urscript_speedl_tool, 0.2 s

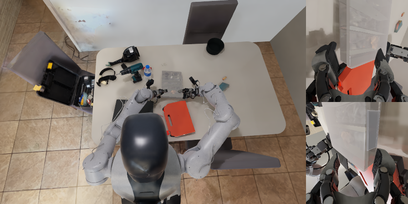R 221 1144 461, -74 65 17, 61 76 -23, 68. L 75 1143 470, 64 68 36, 67 -72 16, 68. Camera 1241, -1 95 32, 100 1 0

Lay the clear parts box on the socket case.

speedl(in_tool([-0.039, 0.006, -0.019, -0.02, -0.07, 0.03]), a=5) # right
rq_move(115) # right
speedl(in_tool([-0.048, 0.005, -0.020, 0.01, 0.01, -0.05]), a=5) # left
rq_move(116) # left
